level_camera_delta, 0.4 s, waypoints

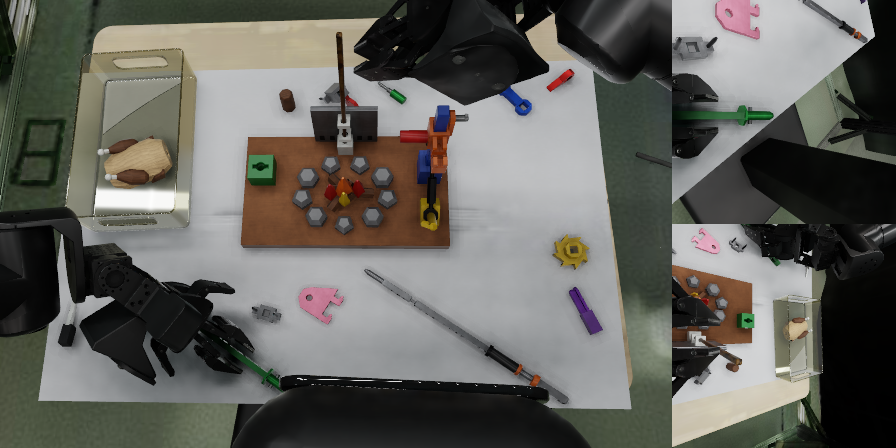R 3 562 354, -71 71 2, 3 0 100, 19. L -181 798 58, 60 69 -41, -56 0 -83, 24. Camera 821, -6 96 29, 100 6 0

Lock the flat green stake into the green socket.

R500500500500500500501 L500500500500501500476
